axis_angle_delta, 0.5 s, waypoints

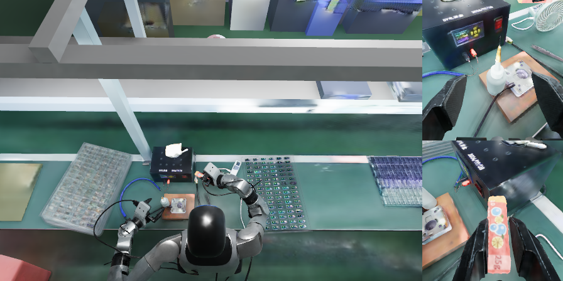R 313 31 135, 40 73 -55, 85 -52 -8, 20. L 179 232 130, 75 -52 -41, -57 -82 2, 69. Camera -96 2 1186, 50 -1 -87, 0 -100 1

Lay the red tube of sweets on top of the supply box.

right position: 4.8 5.6 2.6; rotation: 0.27 -0.05 0.96 6.2; gripper: 1.3
left position: 0.0 0.0 0.0; rotation: 0.48 0.72 0.50 0.7; gripper: 7.0
